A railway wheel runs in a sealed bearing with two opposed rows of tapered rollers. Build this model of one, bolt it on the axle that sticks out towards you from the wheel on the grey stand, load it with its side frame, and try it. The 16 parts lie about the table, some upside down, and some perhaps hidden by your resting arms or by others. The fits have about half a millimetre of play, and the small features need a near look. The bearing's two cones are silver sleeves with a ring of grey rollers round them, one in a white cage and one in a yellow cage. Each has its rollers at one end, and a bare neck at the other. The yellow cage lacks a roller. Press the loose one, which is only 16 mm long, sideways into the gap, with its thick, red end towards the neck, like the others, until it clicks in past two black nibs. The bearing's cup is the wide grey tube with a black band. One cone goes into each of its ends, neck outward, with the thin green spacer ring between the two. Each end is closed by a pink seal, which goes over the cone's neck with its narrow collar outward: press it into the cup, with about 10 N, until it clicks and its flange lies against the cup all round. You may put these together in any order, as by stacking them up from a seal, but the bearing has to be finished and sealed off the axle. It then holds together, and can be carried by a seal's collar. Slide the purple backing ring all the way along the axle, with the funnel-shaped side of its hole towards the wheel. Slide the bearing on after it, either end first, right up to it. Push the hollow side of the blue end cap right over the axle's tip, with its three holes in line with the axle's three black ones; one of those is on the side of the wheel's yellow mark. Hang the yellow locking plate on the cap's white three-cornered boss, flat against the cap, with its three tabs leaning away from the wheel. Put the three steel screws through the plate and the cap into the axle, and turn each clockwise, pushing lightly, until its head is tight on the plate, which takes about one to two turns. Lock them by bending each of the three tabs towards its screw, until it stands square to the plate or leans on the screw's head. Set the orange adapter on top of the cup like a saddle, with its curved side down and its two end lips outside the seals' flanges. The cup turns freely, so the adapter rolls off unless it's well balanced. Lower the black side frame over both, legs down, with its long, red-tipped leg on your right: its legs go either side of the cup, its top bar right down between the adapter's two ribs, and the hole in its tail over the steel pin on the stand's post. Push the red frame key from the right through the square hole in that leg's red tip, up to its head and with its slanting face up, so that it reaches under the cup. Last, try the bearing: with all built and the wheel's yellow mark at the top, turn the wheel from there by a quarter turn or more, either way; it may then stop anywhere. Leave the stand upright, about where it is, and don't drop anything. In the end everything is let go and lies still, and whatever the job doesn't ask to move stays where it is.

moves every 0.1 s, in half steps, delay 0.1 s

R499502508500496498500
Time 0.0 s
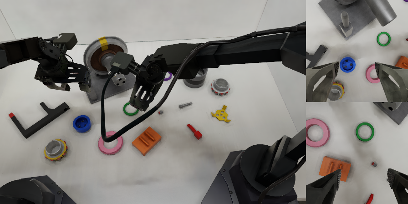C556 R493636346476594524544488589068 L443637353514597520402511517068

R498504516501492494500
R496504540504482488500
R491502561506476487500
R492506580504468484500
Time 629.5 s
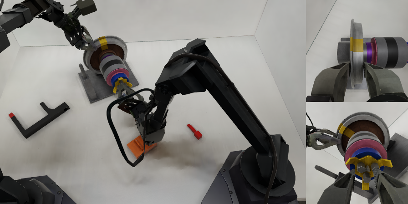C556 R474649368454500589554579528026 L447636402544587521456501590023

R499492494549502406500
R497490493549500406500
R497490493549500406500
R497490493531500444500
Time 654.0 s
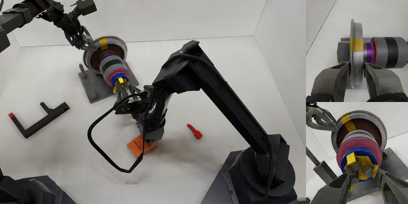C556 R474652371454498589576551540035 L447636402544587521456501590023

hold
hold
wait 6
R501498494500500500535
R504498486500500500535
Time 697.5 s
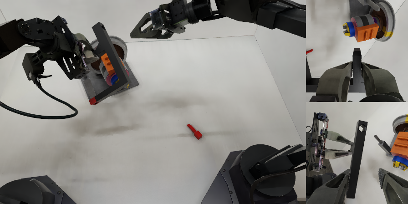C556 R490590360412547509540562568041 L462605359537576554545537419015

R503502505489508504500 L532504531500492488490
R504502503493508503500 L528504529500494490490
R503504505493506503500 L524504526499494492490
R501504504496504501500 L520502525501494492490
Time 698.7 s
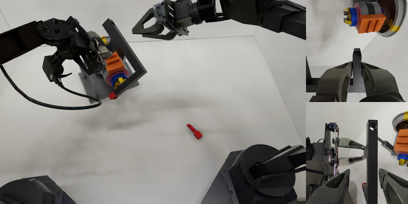C556 R491588360411543513542570557041 L470606364541572556555530422015

R499510504 L504500515
R500508502 L504500515
R500508502 L504500515
R498506502 L502500510
R500506502 L501500506
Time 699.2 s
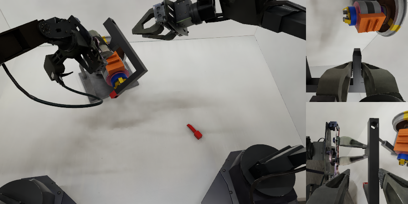C556 R491588360411544512542571557041 L471606365541572557555530422015

L501502504
hold
hold
hold
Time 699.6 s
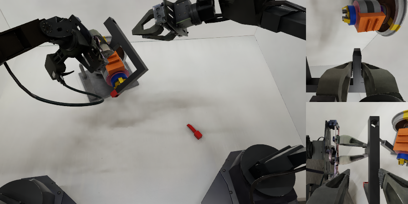C556 R491589360411544512543570557041 L471606366541571557555530422015

hold
R495510505500500502500
R492520513499500504500
R488526514497500506500
R488528512497502506500
R488522510497502506500
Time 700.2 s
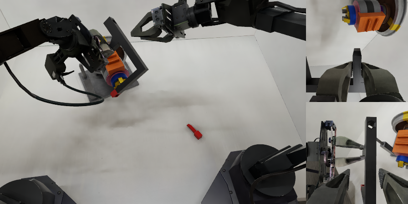C556 R490592362410542512541571557041 L471606366541571557555530422015

R489518508
R489516504
R491512503
R488508498497498504500
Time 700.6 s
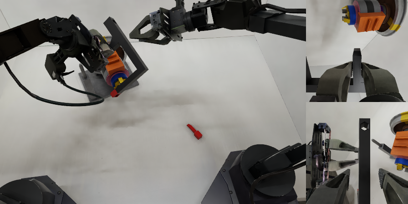C556 R488595365409541513540572556041 L471606366541571557555530422015

R486508500
R484508498
R485504494
R489500492
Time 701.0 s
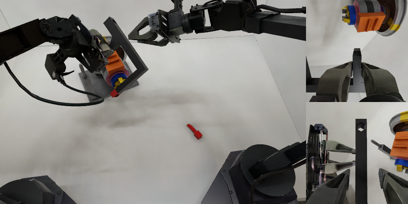C556 R487597366409540513540573555041 L471606366541571557555530422015

R491498493
R493498493
R493498493
R493498493
R495498495
R497498495
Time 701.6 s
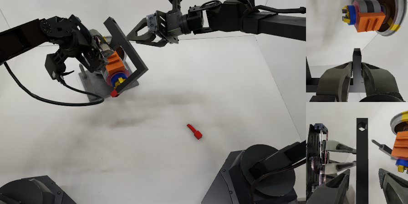C556 R486597365409540512539573556041 L471606366541571557555530422015

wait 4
R493502503
R488506502
R483506504
R481504503
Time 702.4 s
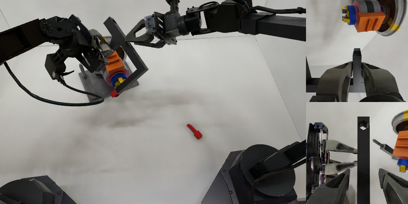C556 R485598365409540512539573555041 L471606366541571557555530422015

R483502507
R483498507
R487496508
R491494507
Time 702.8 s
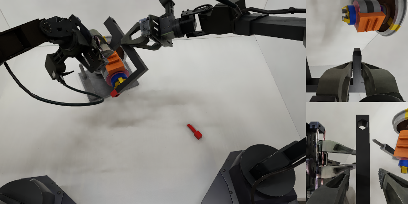C556 R482600365409540512539574555041 L471606366541571557555530422015

R495492505
R495490505
R497492506
R497492506
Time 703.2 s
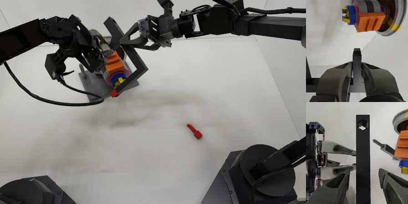C556 R482600365409540512539574555041 L471606366541571557555530422015

R497494504
R498496502
hold
hold
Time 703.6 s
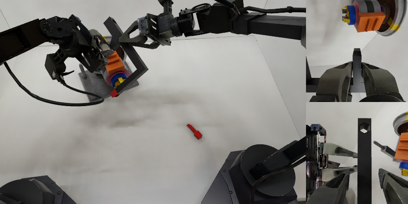C556 R481599365409539512539573556041 L471606366541571557555530422015

hold
R500498500500500500460
R500500500500500500460
R500500500500500500475
R500500500500500500481
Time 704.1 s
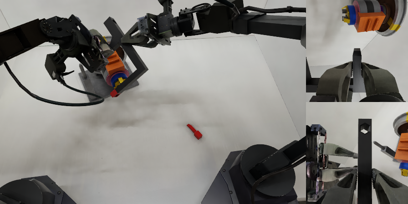C556 R481599365409539512539573556020 L471606366541571557555530422015

R500500500500500500481
R502500500500500500481
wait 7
L500500500500500498514
L500500498500500498514
L498500500500500500511
L496504499
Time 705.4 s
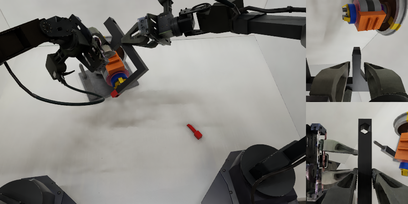C556 R481599365409539512539573556020 L471606366542571557556530422027

L496502497
hold
hold
L493492491
L488482484
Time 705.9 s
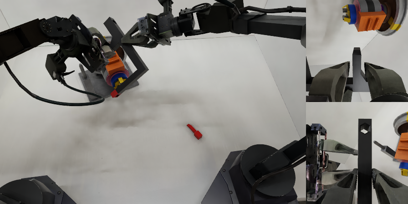C556 R481599365409539512539573556020 L471606365542571557555530422027

L480468473
L471458467
L473466468
L476476474
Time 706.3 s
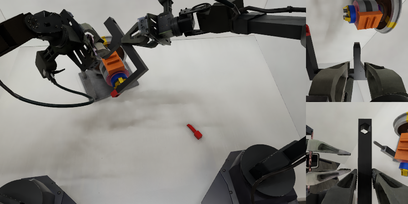C556 R481599365409539512539573556020 L468598361542570557554531422027

L487492482
L491504491
L494508497
L494510497
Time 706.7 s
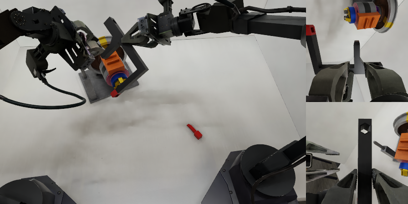C556 R481599365409539512539573556020 L466596359542570557554531422027

L496508497
L496508499
L496508499
L498506500
L500506498
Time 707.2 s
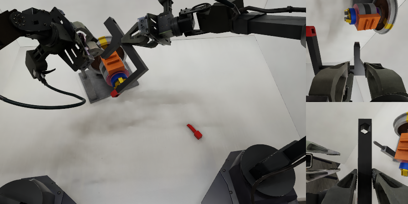C556 R481599365409539512539573556020 L466597358542571557555530422027

hold
hold
hold
R498498500502498498490 L496504501502502502500
R496498501507494497490 L492506499501504506500
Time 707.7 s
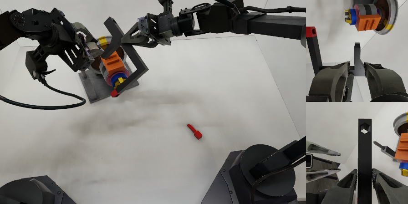C556 R481599365409539512539573556020 L466597358541571557555530422027

R491494505513484494490 L482512499506512515500
R483490504520474491490 L472520498507518523500
R483490506522468487490 L462528496508522529500
R483488506526464486490 L458528496507524533500
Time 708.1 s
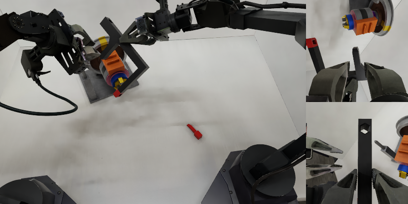C556 R480599366410542506536567565020 L462600358539573556545538419027

R483488504526464486490 L457530493507526535500
R483488504528464486490 L457530491505528535500
R482490499526462486490 L457530489505530533500
R480492499526462486490 L455530489503530533500
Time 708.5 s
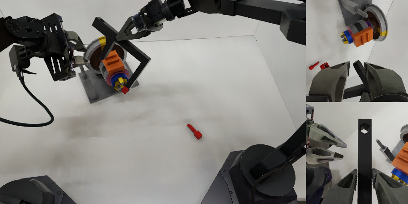C556 R477597367414551492524552582020 L454605357532579553519549415027

R482490499526462486490 L455532487503530533500
R482490497528462486490 L457532487501530533500
R484490498528462486490 L456530485501532533500
R484490496528462486490 L456528485499532532500
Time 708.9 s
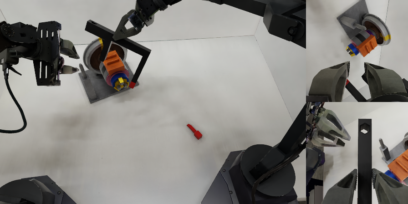C556 R475597368422560482507537593020 L447610354525584549492552415027

R484490496528462486490 L456528483499532532500
R484490496526462486490 L458530482497534532500
R486490496526462486490 L457528479497534530500
R488492496526464486490 L457528479497534530500
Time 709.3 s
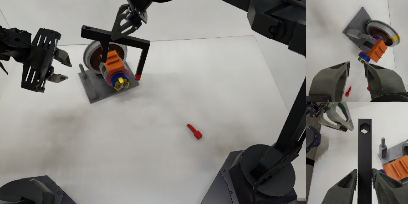C556 R473597368431569476491524597020 L440614352520588544468548418027

R483498504526464488490 L457526479496534528500
R478504513526466488490 L459524478496536528500
R466518527524472487490 L459524476494534525500
R458530538520476487490 L461524478494534523500
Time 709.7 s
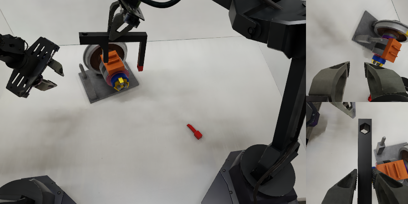C556 R471598370443578473472512595020 L433619348514591539444539427027

R465524533516484490490 L472518484495524517500
R465528531513486492490 L472518482493524517500
R460534534513486492490 L471518479493530519500
R466526527511490496490 L474516482494524515500
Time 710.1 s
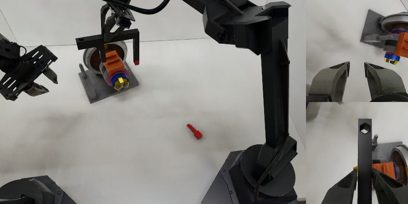C556 R465606377451584475463507593020 L428622345509594534428530437027

R468526521511490496490 L471518479493526517500
R468522521513490496490 L467520475491532519500
R469524520511490496490 L462520470491536521500
R472522514511492496490 L462522468489538521500
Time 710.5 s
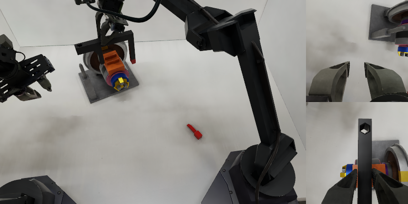C556 R460614382456587476458504591020 L423625341505596528415519451027

R479510507509494497490 L466520469489536517500
R485500504508494499490 L472516473490532515500
R488490500506496501490 L475512478492524511500
R490486498506498503490 L484508485495514507500
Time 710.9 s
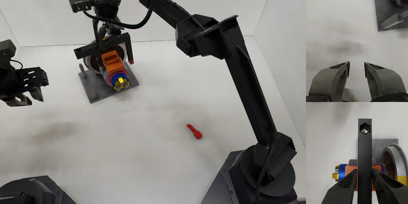C556 R457619384460589477456503590020 L418628336501598522405508469027

R491482495 L488508488495512505500
R493482495 L490506488495514505500
R495482493 L488508486495514505500
R495482493 L488506488495514505500
